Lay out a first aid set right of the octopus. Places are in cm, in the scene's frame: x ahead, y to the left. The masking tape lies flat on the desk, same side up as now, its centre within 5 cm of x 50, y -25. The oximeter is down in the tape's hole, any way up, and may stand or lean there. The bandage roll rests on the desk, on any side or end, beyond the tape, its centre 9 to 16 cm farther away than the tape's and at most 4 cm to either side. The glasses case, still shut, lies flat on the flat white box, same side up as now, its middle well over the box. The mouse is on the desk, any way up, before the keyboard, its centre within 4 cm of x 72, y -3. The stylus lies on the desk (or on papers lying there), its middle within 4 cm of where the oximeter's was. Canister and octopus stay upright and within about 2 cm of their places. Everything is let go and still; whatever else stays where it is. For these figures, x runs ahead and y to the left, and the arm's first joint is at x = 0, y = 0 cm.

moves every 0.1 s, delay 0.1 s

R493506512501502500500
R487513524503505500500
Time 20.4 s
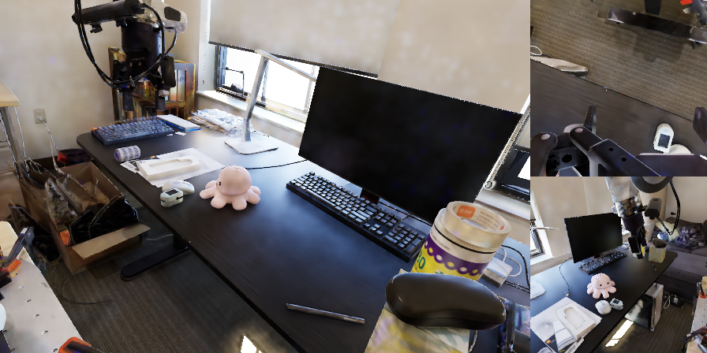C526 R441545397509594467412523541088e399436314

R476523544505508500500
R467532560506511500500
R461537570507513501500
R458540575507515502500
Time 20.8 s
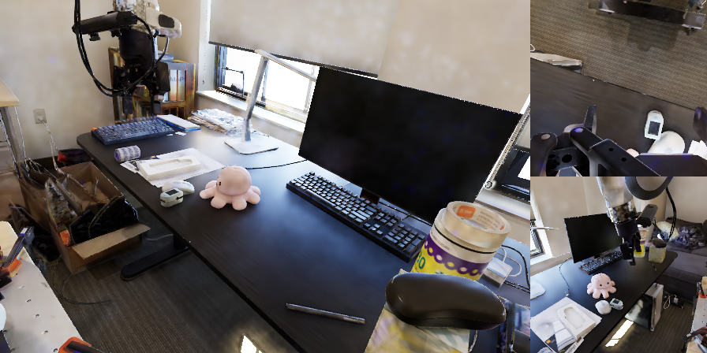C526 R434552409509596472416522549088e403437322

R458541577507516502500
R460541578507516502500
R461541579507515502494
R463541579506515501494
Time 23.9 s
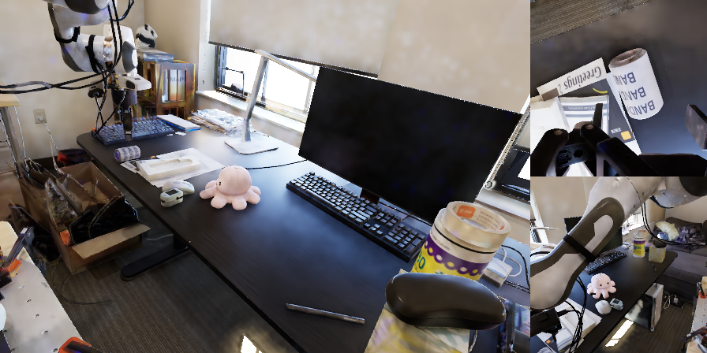C526 R388597492500600499455501589076e408484384

R495516498500464501500
R494522499500467502500
R495530500500478503500
R497536503501486503500
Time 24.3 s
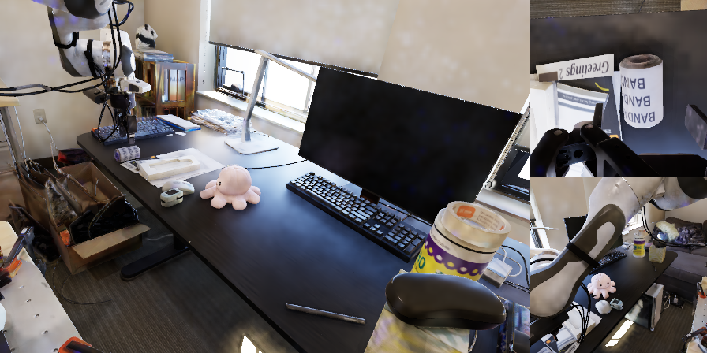C526 R388601490503600498431504572076e408486385

R497537505502492503500
R497537506503495503500
R497525507503497503500
R498514507503497503500
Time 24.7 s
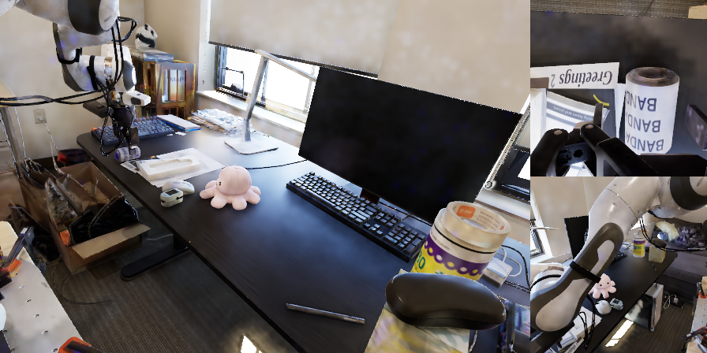C526 R387612489503600497426504567076e408491387

R499505508503498503500
R499500507503498502500
R499499506502498502460
R499500505502497502460
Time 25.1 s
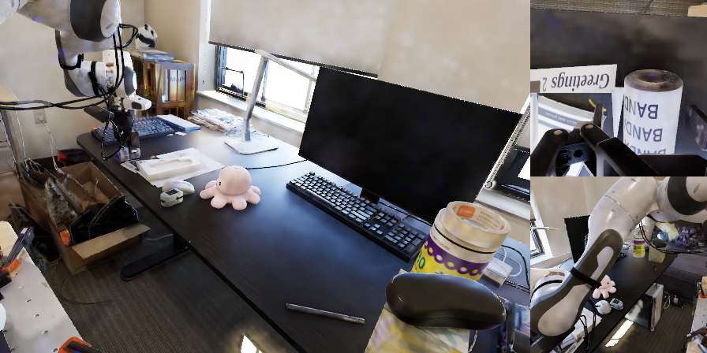C526 R387614490502600498426503567075e409494387

R499501504502498502460
R499502502501499502460
R499502500500499502460
R498502499500500501460
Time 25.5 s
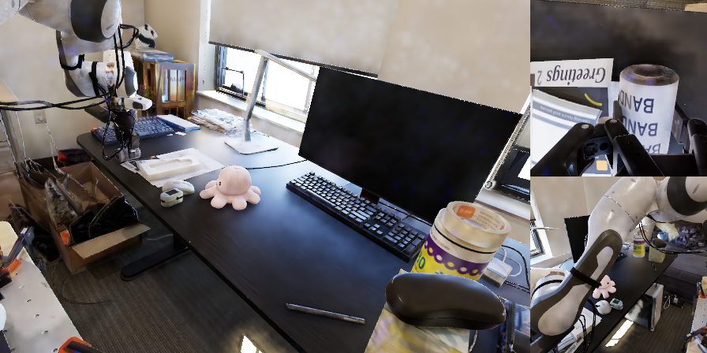C526 R387614491501600500425501566045e409494387

R498501499500500501460
R498501499500500501460
R498501499500500501460
R498501498
